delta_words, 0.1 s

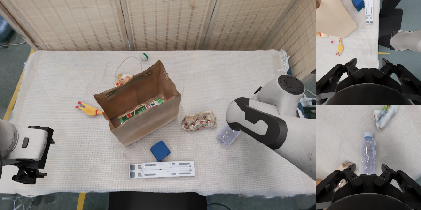R 346 776 250, -1 100 0, 71 1 -70, 85. L -331 580 77, 1 100 -4, -2 -4 -100, 85. Camera 871, -1 92 39, 100 1 0

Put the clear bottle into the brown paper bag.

R right 1 down 35 away 3 tipaway 0 open 1
